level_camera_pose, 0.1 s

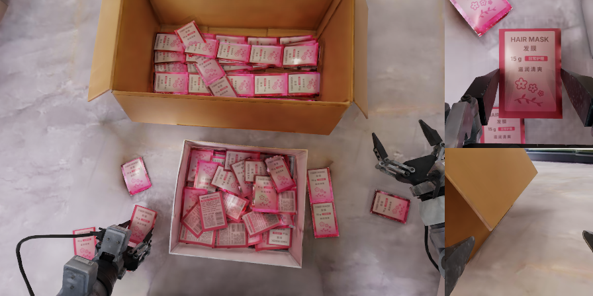R 348 584 125, -25 25 94, 97 -2 26, 101. L -224 651 -99, 12 90 42, 96 0 -28, 59. Camera 713, -4 99 14, 100 4 0
R587646281475525594597498526101 L444663225512590542596500472059

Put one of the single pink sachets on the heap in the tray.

L445660227512589543596500473048
